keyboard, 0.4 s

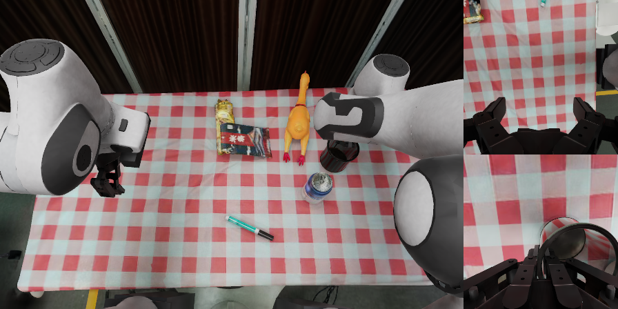R 308 825 402, 0 100 0, -6 0 -100, 5. L -228 600 223, -1 100 -4, -10 -5 -99, 85. Camera 899, -1 92 39, 100 1 0

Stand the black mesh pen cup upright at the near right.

R> d2 r45 s4 x5
